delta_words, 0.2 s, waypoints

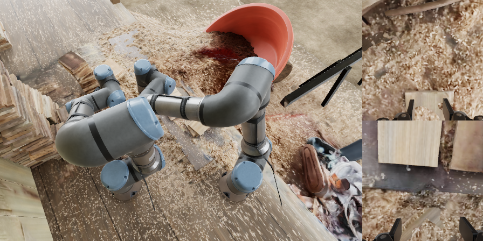R -163 927 598, -3 100 -2, 62 0 -78, 78. L -306 928 569, 4 100 0, 11 0 99, 42. Camera 984, 2 88 48, 100 -2 0

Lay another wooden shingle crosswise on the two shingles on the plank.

R right 3 down 1 near 3 tipaway 0 open 1 L right 4 down 1 near 3 tipaway 0 open 1
